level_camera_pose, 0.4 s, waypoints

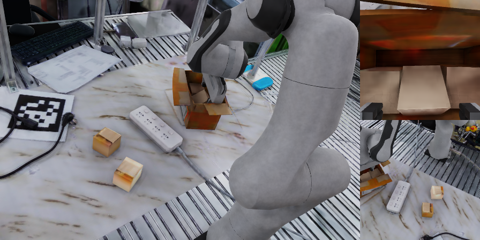R 279 711 888, 0 100 3, -19 -3 98, 78. Camera 815, 17 69 70, 97 -24 0
R570678472500600503481497598078

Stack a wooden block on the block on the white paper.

R569681473499600503481497598078
